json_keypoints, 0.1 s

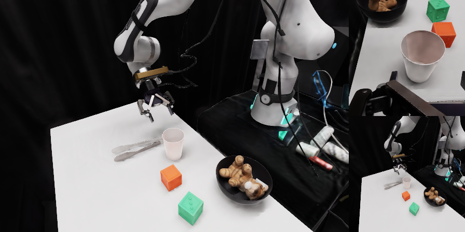R 440 -165 138, 0 79 -62, 100 0 1, 83. Camera 690 363 556, -41 -71 -57, -86 51 -3
{"arm": {"points": [439.2, -258.9, 212.4, 388.0, -164.6, 137.8, 491.3, -164.6, 138.4]}}

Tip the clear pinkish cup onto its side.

{"arm": {"points": [439.8, -262.9, 206.8, 388.3, -168.3, 132.8, 491.7, -168.4, 133.0]}}
